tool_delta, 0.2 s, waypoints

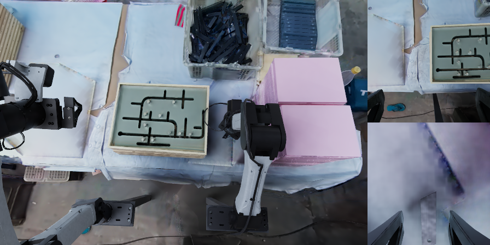R 214 981 257, 12 98 18, 79 1 -62, 49. L -312 489 185, 2 87 50, 100 1 -6, 98. Camera 1006, -1 96 28, 100 1 0

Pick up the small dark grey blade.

R497501508500499500499 L500500500
